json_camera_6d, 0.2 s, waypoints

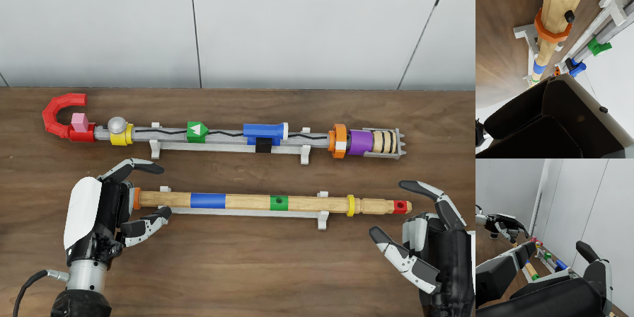R 193 64 699, -83 -56 5, 56 -82 12, 56, tips -10 118 183, -8 193 178, -16 124 109, -30 128 112, -51 130 118. L -110 46 805, 85 -14 51, -20 -98 7, 46, tips 50 127 170, 46 192 165, 39 129 100, 54 130 101, 76 130 103. Camera 844, 0 -46 -89
{"right": {"position": [0.193, 0.064, 0.699], "rotation": [0.030, -0.128, -0.991, 0.559, -0.820, 0.123], "gripper": 0.056, "thumb": [-0.010, 0.118, 0.183], "index": [-0.008, 0.193, 0.178], "middle": [-0.016, 0.124, 0.109], "ring": [-0.030, 0.128, 0.112], "little": [-0.051, 0.130, 0.118]}, "left": {"position": [-0.110, 0.046, 0.805], "rotation": [-0.488, 0.161, 0.858, -0.203, -0.977, 0.067], "gripper": 0.046, "thumb": [0.050, 0.127, 0.170], "index": [0.046, 0.192, 0.165], "middle": [0.039, 0.129, 0.100], "ring": [0.054, 0.130, 0.101], "little": [0.076, 0.130, 0.103]}}

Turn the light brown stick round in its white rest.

{"right": {"position": [0.190, 0.065, 0.699], "rotation": [0.034, -0.135, -0.990, 0.555, -0.821, 0.131], "gripper": 0.054, "thumb": [-0.010, 0.117, 0.183], "index": [-0.008, 0.193, 0.178], "middle": [-0.016, 0.124, 0.109], "ring": [-0.030, 0.128, 0.112], "little": [-0.051, 0.130, 0.118]}, "left": {"position": [-0.103, 0.044, 0.807], "rotation": [-0.587, 0.168, 0.792, -0.149, -0.984, 0.098], "gripper": 0.044, "thumb": [0.050, 0.127, 0.170], "index": [0.046, 0.192, 0.165], "middle": [0.039, 0.129, 0.100], "ring": [0.054, 0.130, 0.101], "little": [0.076, 0.130, 0.103]}}
